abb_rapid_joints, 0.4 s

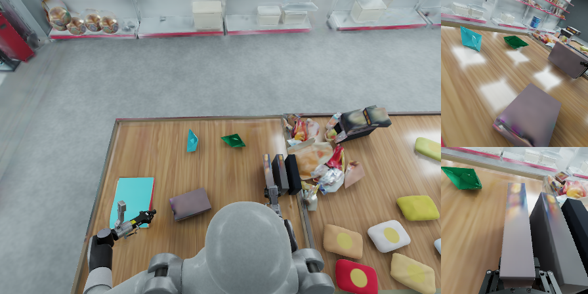R joints -26 6 -3 -109 -5 16 -8, 424 -246 128, 92 -8 -38, 0 -98 20, 39. L joints 29 56 -6 -70 -53 -3 -65, 307 402 120, 58 -70 -42, -59 -72 38, 0. Camera 4 49 1332, 50 -1 -87, -3 -100 0
T_ROB_R: MoveAbsJ [-25.8,5.8,-2.8,-109.3,-4.8,16.5,-8.1], vmax, fine, tool0;
T_ROB_R: g_MoveTo 38.5;
T_ROB_L: MoveAbsJ [29.0,56.3,-5.7,-70.0,-53.2,-2.6,-64.6], vmax, fine, tool0;
T_ROB_L: g_MoveTo 0.0;

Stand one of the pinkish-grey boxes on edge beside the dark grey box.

T_ROB_R: MoveAbsJ [-25.6,10.0,-1.2,-107.0,-0.7,14.0,-7.8], vmax, fine, tool0;
T_ROB_R: g_MoveTo 0.0;
